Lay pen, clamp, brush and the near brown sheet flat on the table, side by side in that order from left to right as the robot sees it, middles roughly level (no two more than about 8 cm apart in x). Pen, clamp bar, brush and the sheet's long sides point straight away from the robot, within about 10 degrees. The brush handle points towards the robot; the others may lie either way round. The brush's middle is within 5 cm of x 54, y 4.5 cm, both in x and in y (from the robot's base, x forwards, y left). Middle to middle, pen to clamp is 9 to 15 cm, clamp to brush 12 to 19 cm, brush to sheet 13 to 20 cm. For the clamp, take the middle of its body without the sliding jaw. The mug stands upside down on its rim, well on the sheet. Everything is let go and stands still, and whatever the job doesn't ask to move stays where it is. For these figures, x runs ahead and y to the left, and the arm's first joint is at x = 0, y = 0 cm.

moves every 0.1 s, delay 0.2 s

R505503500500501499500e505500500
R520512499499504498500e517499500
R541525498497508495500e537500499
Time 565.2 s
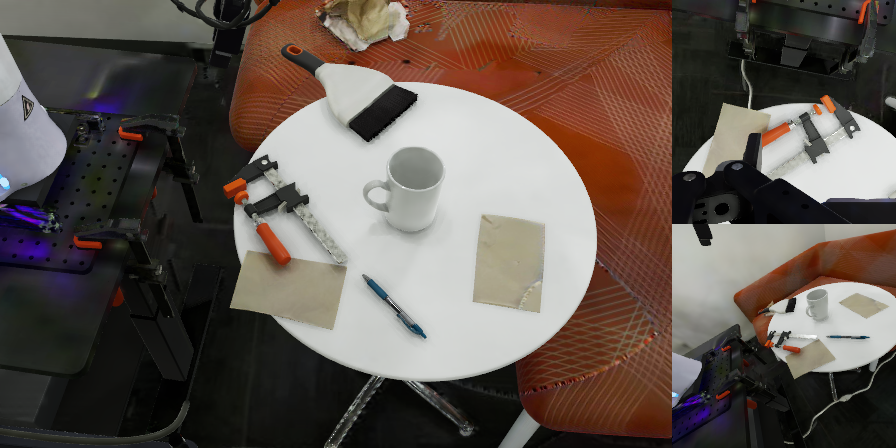C556 R465635407467594500495498600089e375531417

R564541498495513492500e559502498
R583558498495518490500e581507497
R596573498495521489500e598515496
R602586499496523489500e609525495
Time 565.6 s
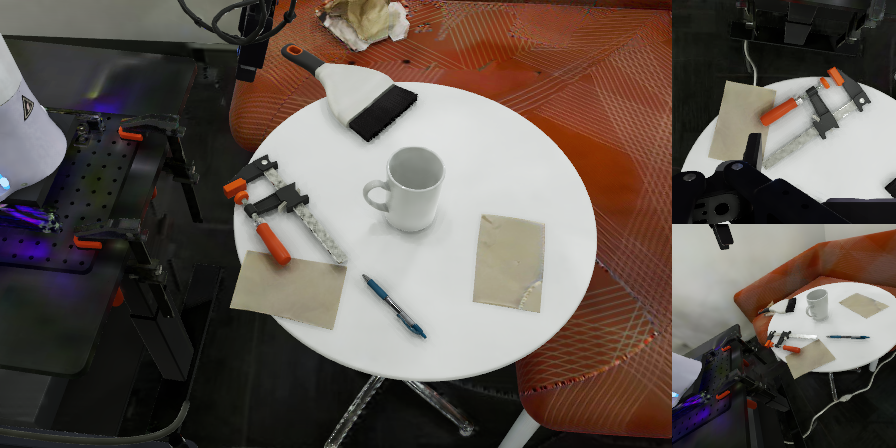C556 R476642406474597499502501600089e383532417

R601595499497525489500e612536494
R573570500499519493500e583531495
R567571500500519492500e577537494
R563569501500519491500e568541493
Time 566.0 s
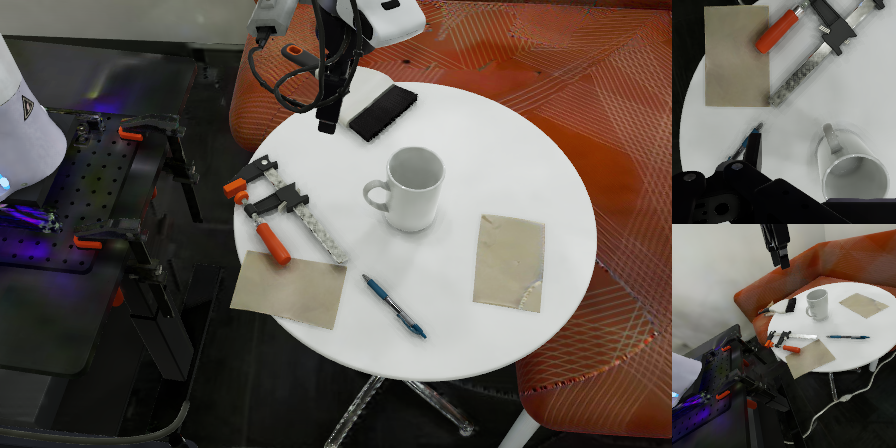C556 R501666406487599498522505597089e408537416

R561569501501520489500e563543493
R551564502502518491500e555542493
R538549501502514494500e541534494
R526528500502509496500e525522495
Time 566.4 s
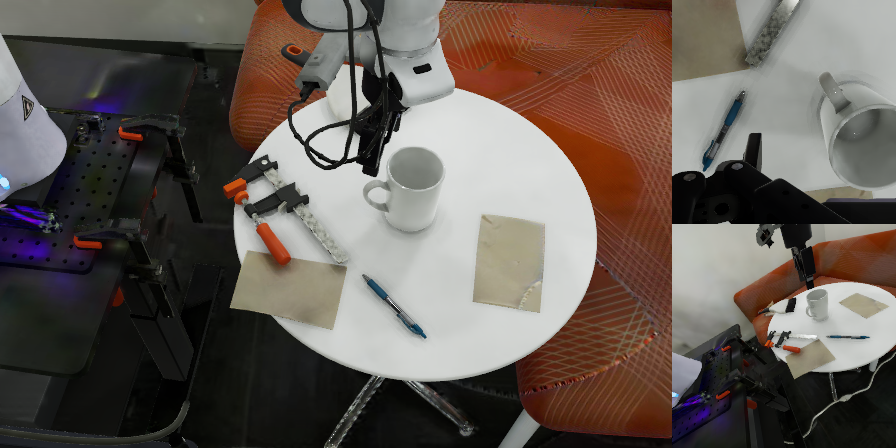C556 R517687406496600498539503592089e427547414

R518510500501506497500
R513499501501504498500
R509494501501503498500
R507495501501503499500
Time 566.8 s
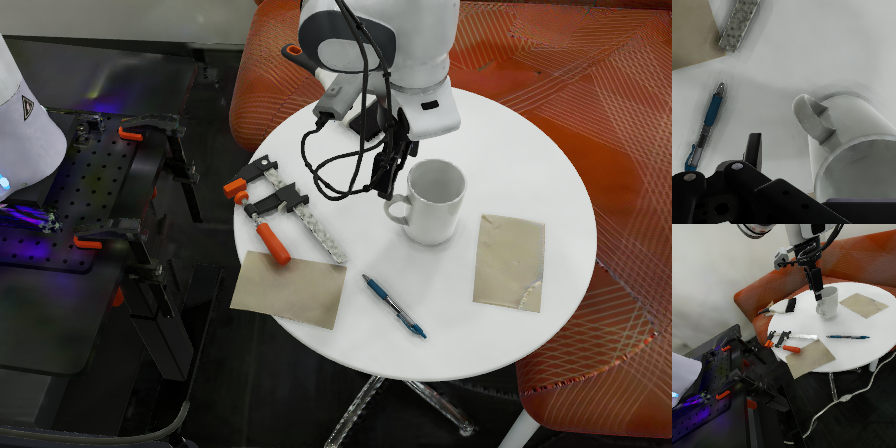C556 R523698406499600499545502589089e436554414

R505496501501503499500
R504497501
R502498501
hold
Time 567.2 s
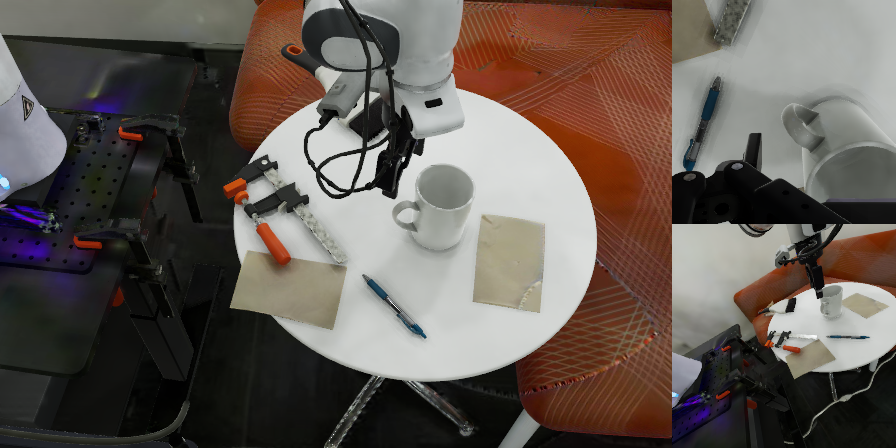C556 R525697406500600499547501588089e437554414

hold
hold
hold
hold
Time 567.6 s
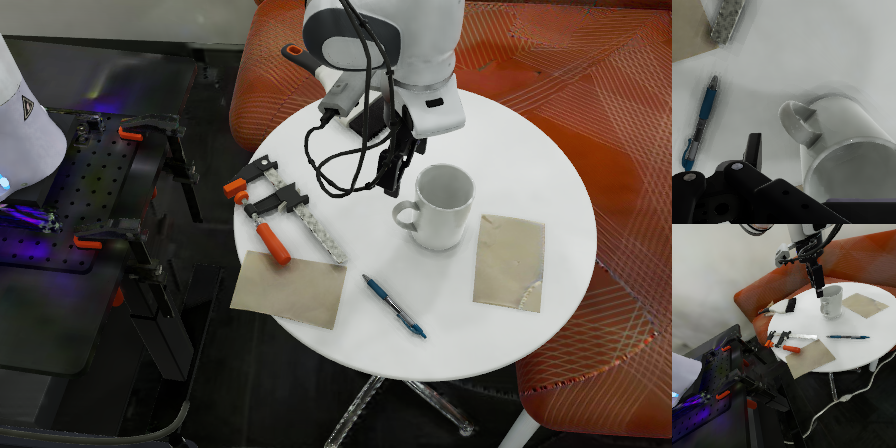C556 R525696406500600500548500588089e437554413

R505500496500498501460
R511500491500496501460
R517500485500493501460
R520502482500492501468
R520504482500491501477
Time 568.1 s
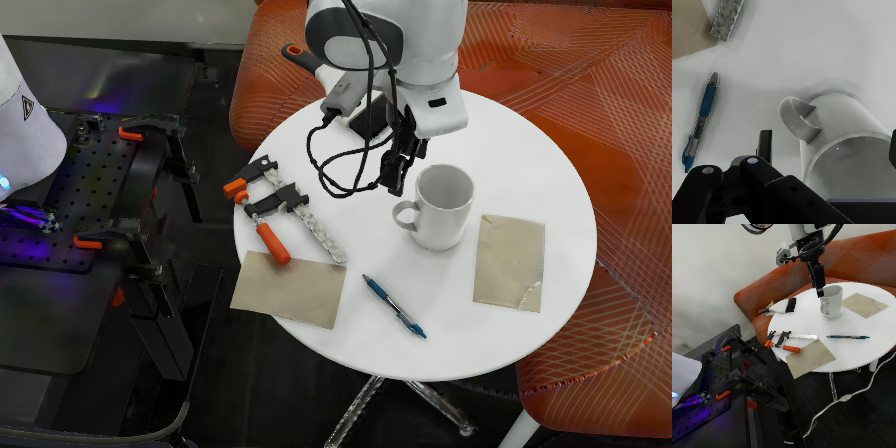C556 R527696405501600500548500588072e437555413

R518506485500492501486
R515506488500492501500
R513506491500493501500
R511505492500493501500
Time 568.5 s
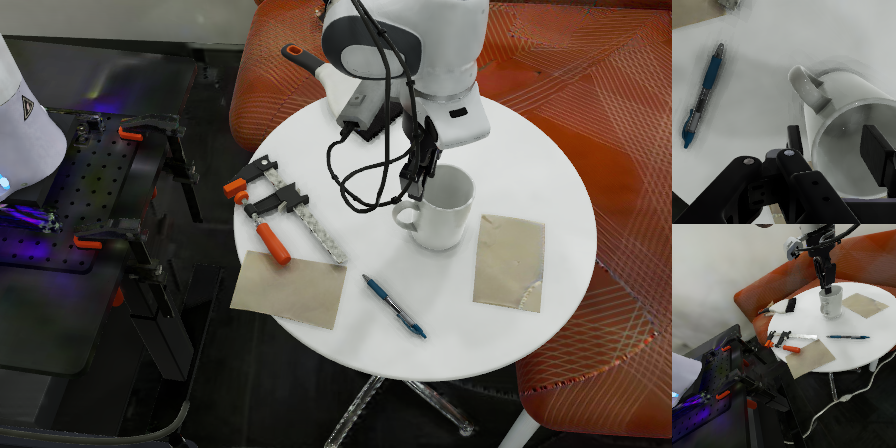C556 R532695401501600500543499590044e439557411

R510504492500493501500
R510504492499494501500
R510504492499494501500
R507504494499495501500
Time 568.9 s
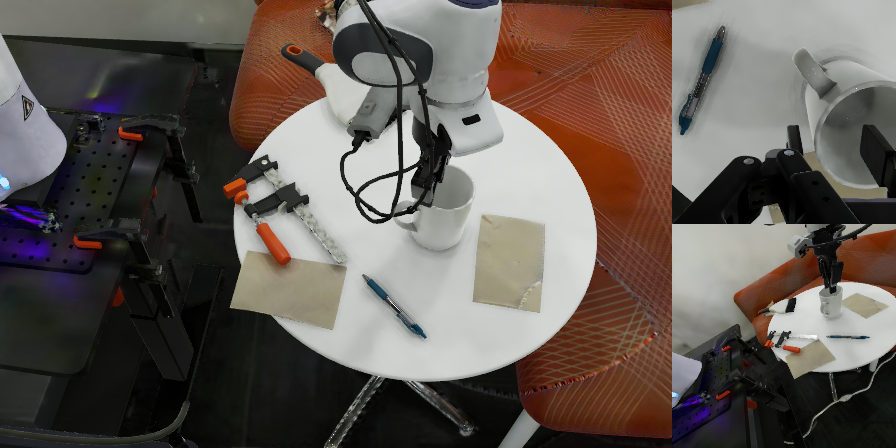C556 R535695399501600501540499592044e440559409

R505504495499495501500
R502504496499496501500
R501504497499496501500
R501504497499496501500
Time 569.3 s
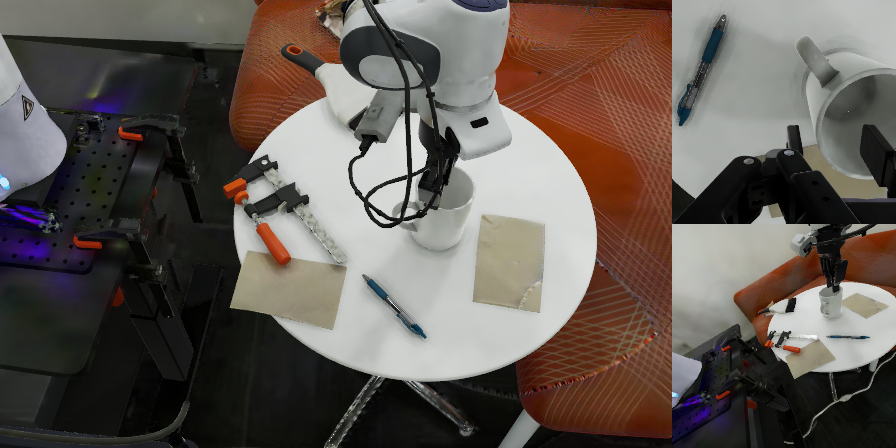C556 R537695398501600501539499592044e441560409

R501504497499496501500
R501503497499497501500
R501502497
R500501498
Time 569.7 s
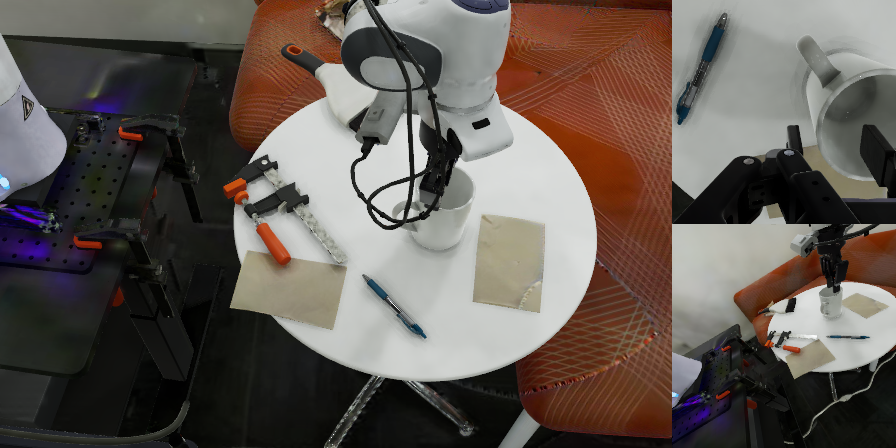C556 R537696398501600501537499593044e442560409

hold
hold
hold
hold
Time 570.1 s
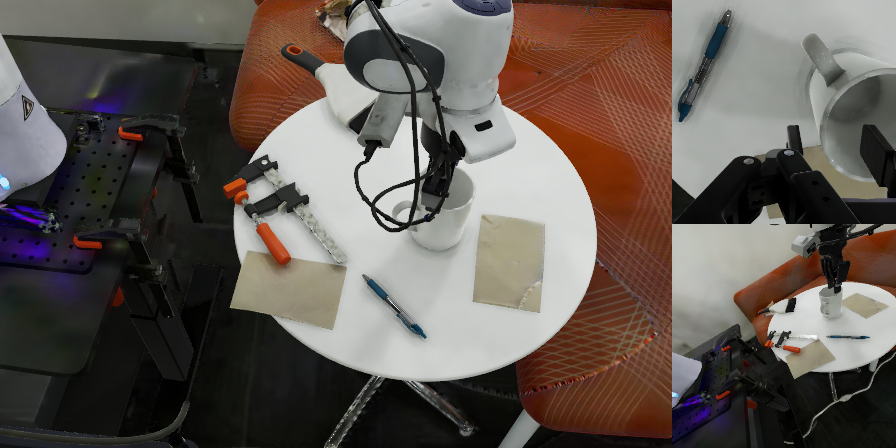C556 R537697397500600500536500593044e442561409

R500508500
R500516500
R500515500
R502519499
R504519499
R505518499
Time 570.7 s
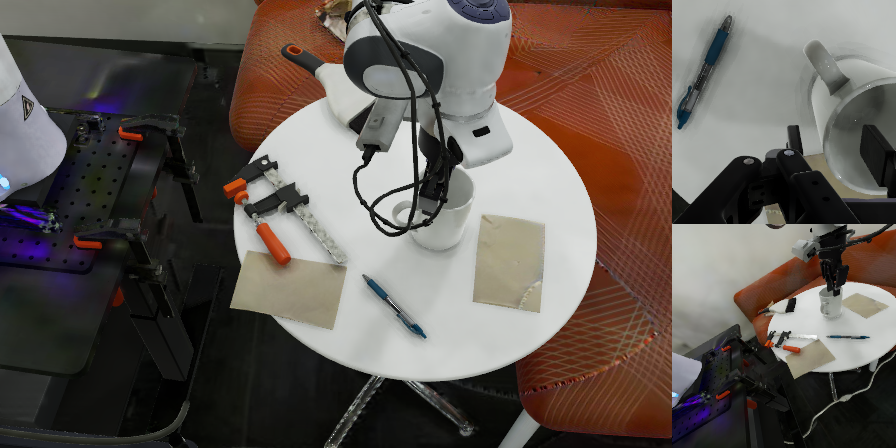C556 R536700397498600500536500593044e443562408

R505517499
R505514499
R505512499
R505511499
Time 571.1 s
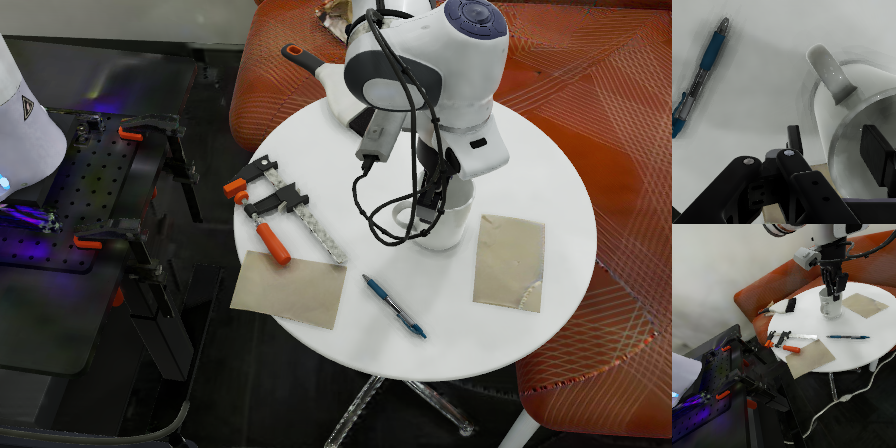C556 R536704397498600501536500593044e445565408

R505510499
R505510499
R505507499
R505505499
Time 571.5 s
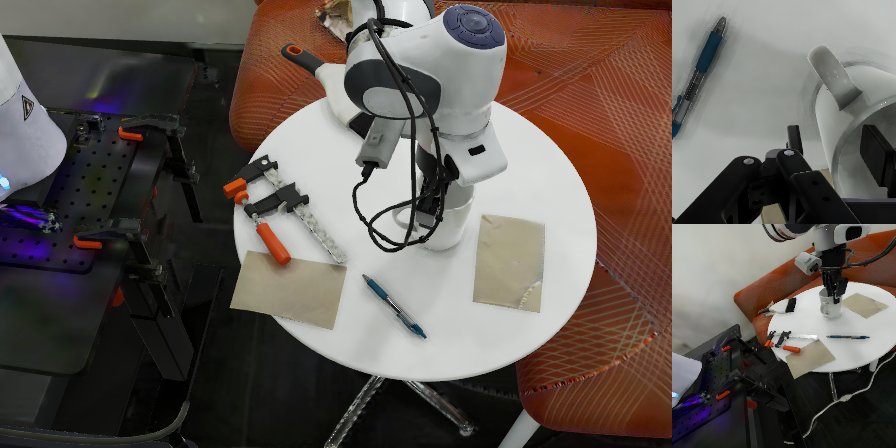C556 R536707397498600501536500593044e447567408

R504503499
R504502499
R504501499
R504501499
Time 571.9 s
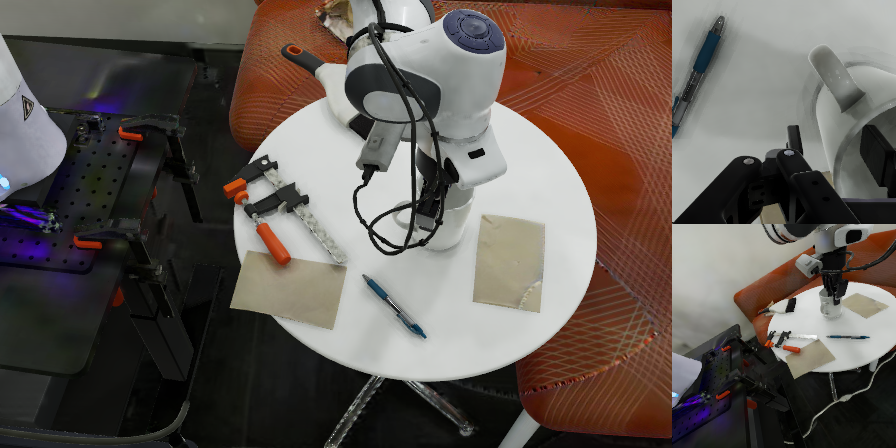C556 R536709397498600501536500593044e447568408

R503501499
hold
hold
hold
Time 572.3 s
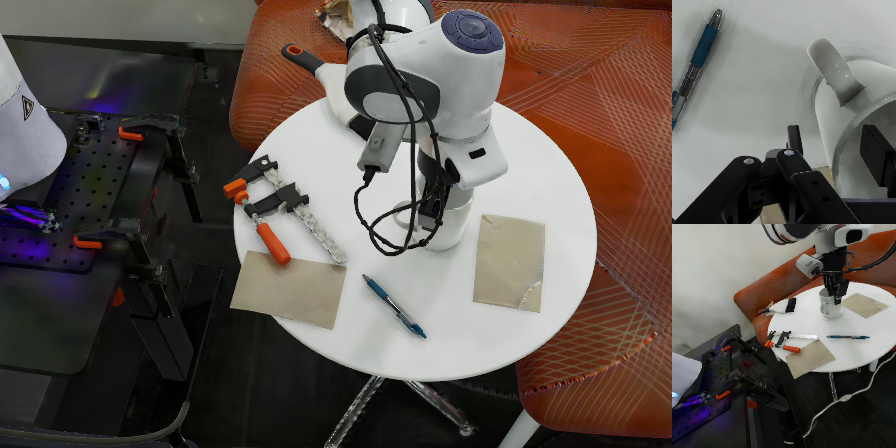C556 R537709397500600500536500593044e447568408

hold
hold
R498500500500500500460
R498500500500500500460
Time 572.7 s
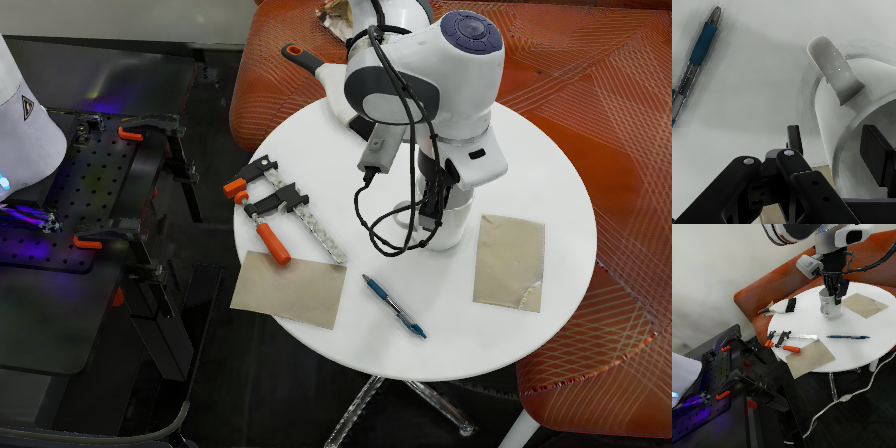C556 R537709397500600500536500593044e447568408

R498500500500500500460
R498500500500500500469
R498500500500500500478
R498500500500500500487
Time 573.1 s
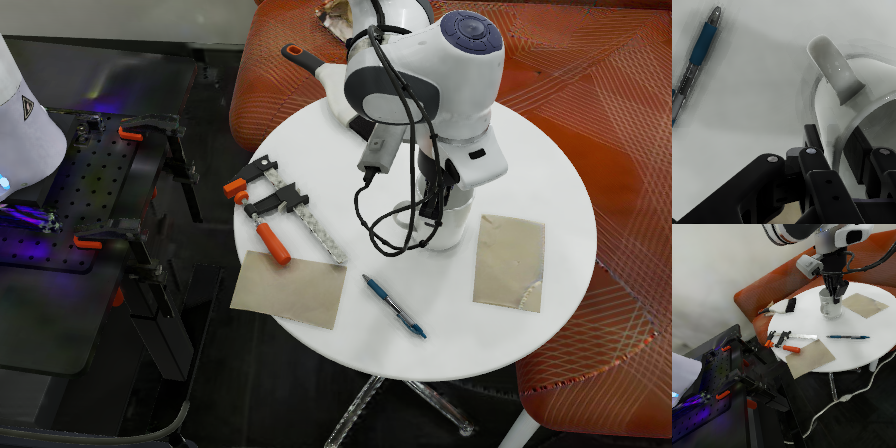C556 R537709397500600500536500593018e447568408

R498500500500500501493
R498500500500500501493
R498500500500500501493
R498500500
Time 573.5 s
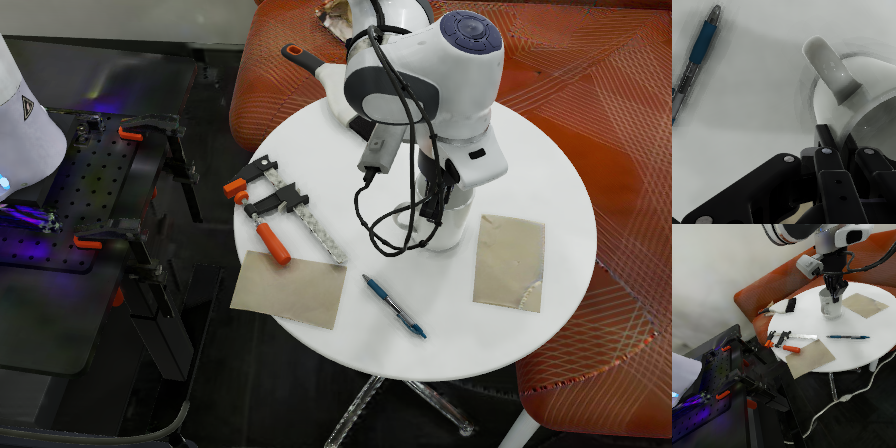C556 R537709397500600500536500593008e447568408

R498500500
R498500500
R498500500
R498494500
R498488500
R497481500
R498476500
R499477500
R500480500
R502482501
R503484501
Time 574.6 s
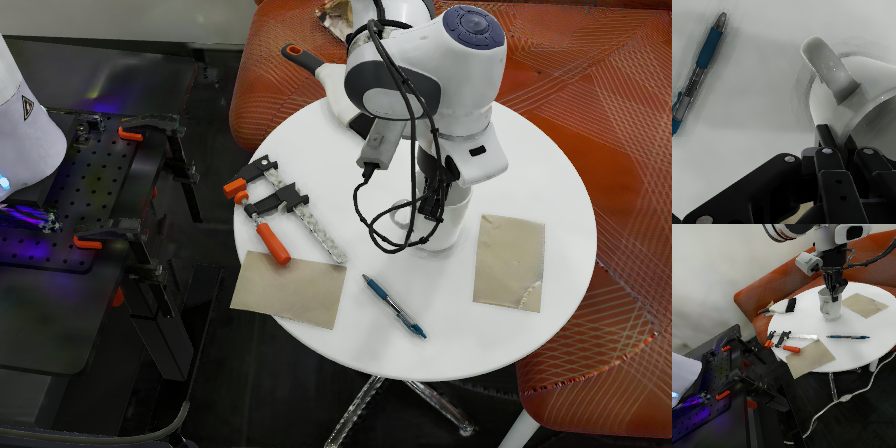C556 R536707397499600500536500593007e447567408

R503485501
R504485501
R503486501
R502489501
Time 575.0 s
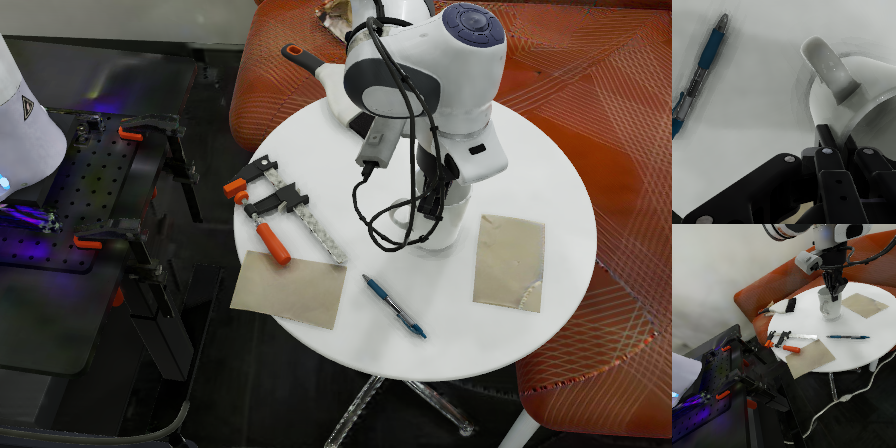C556 R536706397499600500536500593007e446566408

R500494502
R500499502
R500503502
R500504502
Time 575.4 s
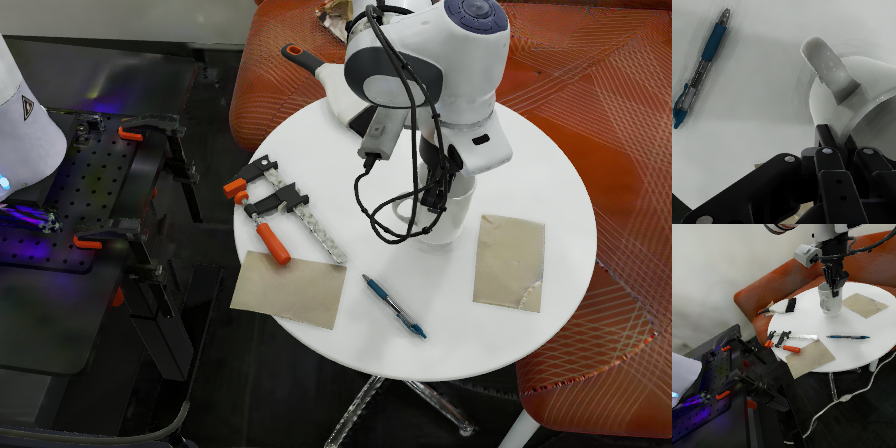C556 R537702397500600500536500593007e445564408

R501503501
R503502501
R503502501
R503502500
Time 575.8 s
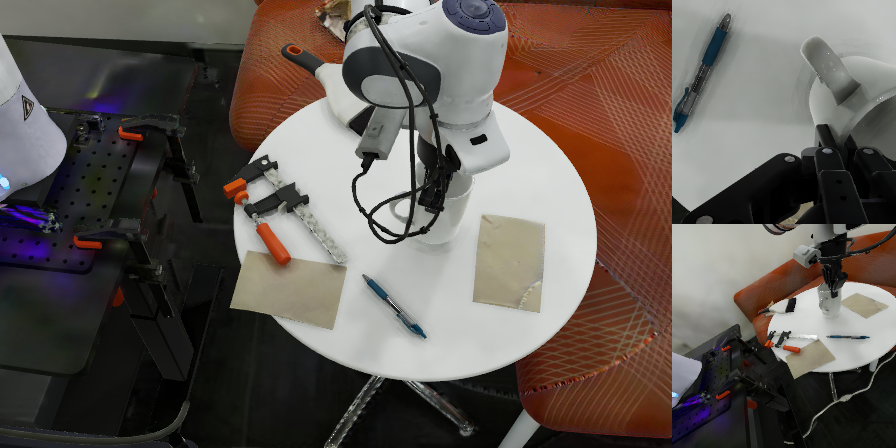C556 R536702397499600500536500593007e444564408

R503502500
R503502500
R503502499
R495499502500497499493
R487497504500493499493
R473492508500488499493
R460487510500483500493
R456482510500483500493
R452478511500482499493
R449476511500481499493
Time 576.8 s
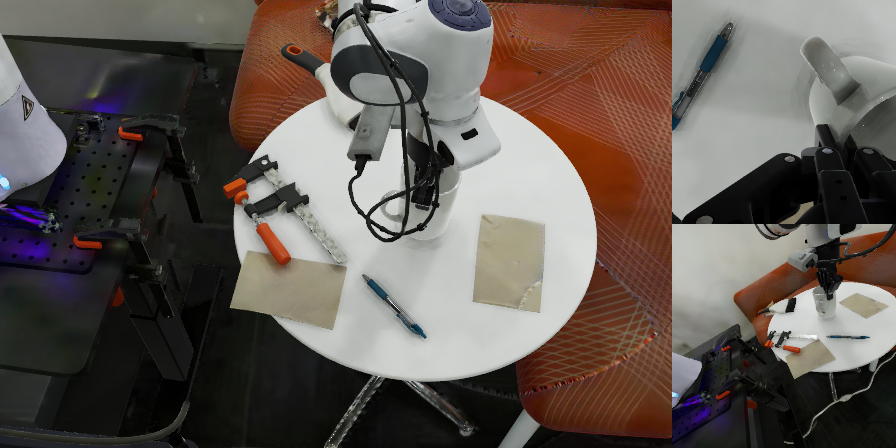C556 R531703400499600500525500597007e442561409

R449477510501482499494
R449480516501481499493
R451482521500479499493
R456485522500481499493
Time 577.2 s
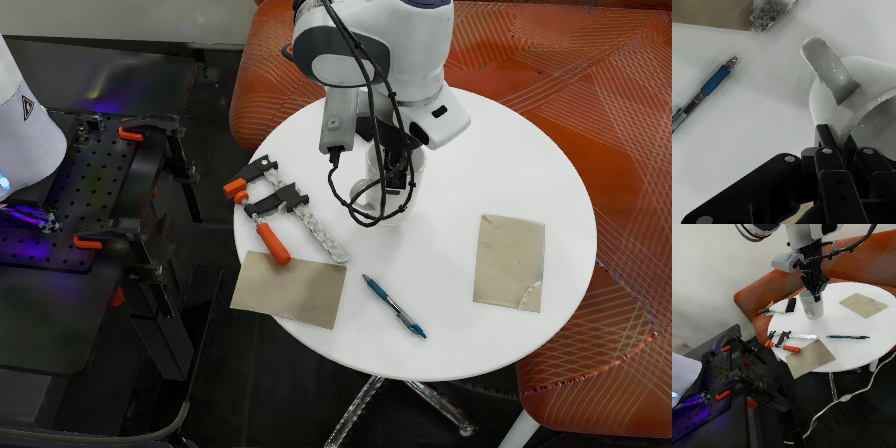C556 R520699404499600500507500600007e435554409

R459488528500481499493
R461490530500480498493
R464491529500481498494
R466492532500480498494
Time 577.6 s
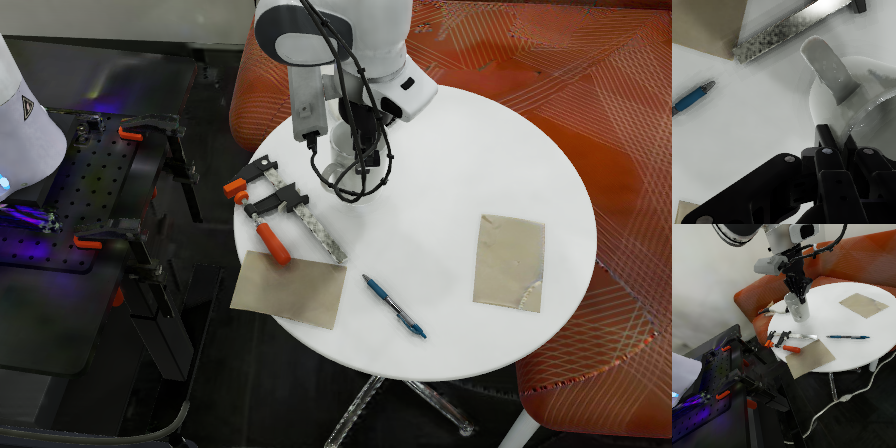C556 R509697412498600500487499599007e429548411

R467493534500480499494
R471493531499481499494
R477497535499481498494
R483500538499480498493
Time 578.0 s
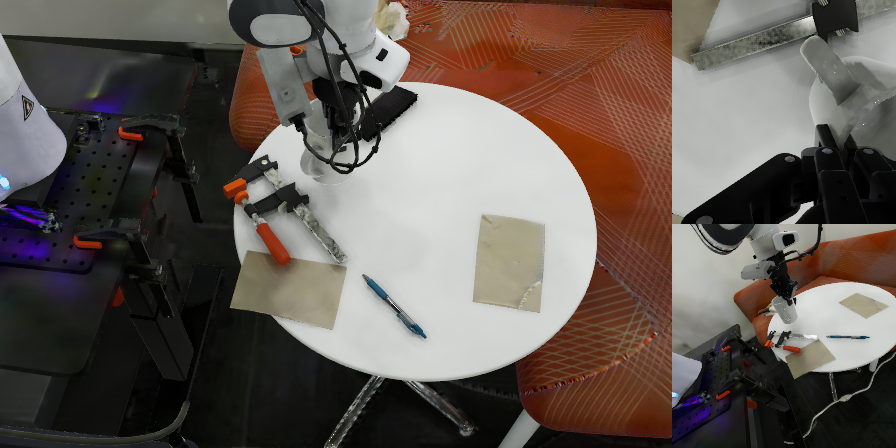C556 R500697423498600501468499595007e425545414

R488502537500481498493
R491505539500481499494
R495508538500481499494
R497511537500482499494
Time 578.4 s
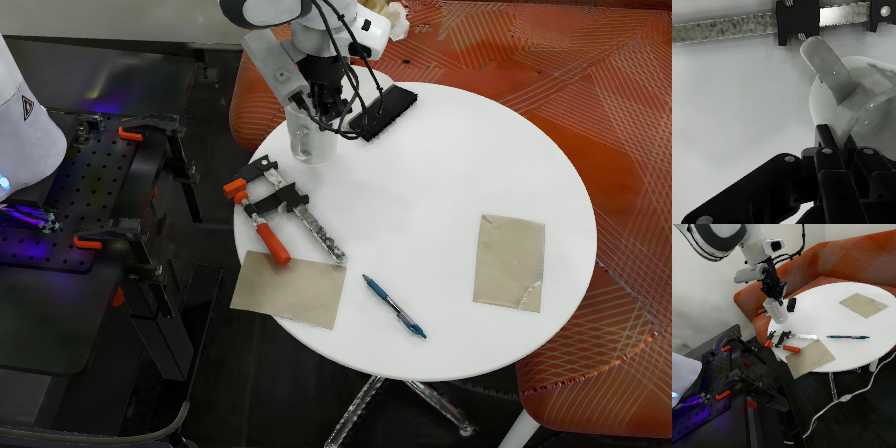C556 R495698435499600500451499587007e424544417

R499510527501486499494
R502512522501489499494
R505513517501491499494
R506513515500492499494
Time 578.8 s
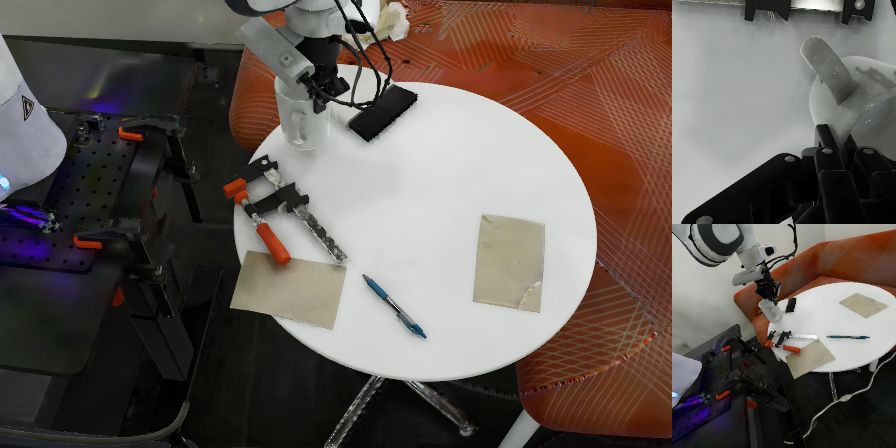C556 R492700445499600500437500578007e426545420

R505513515500493499494
R505512513500494499494
R506511508500496499494
R506511503
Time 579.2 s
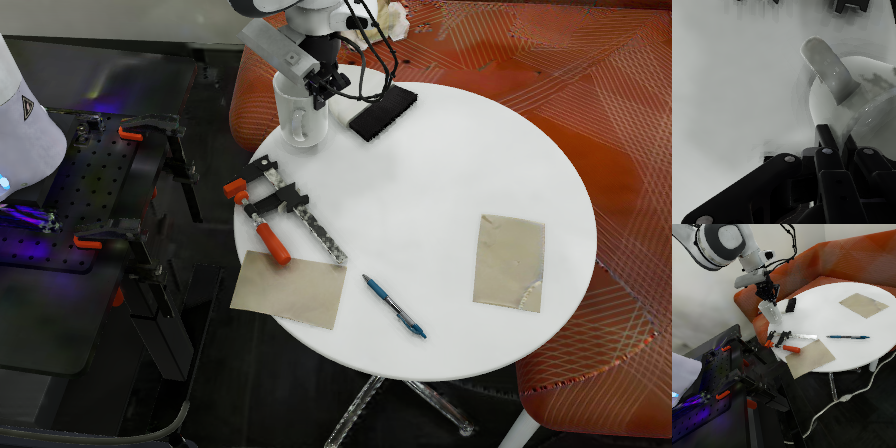C556 R492703450499600500431499572007e429547421

R506511500
R506512499
R505511499
R505508500
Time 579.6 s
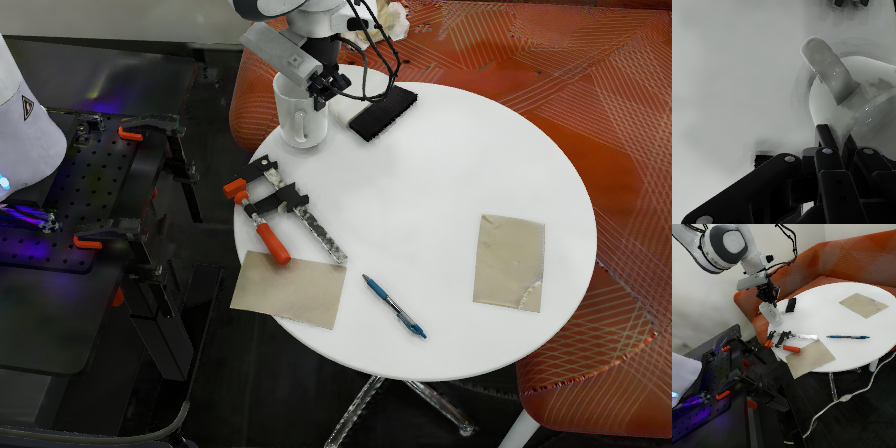C556 R492706452499600500429499570007e431549422

R505505500
R505503501
R505501500
R504501500
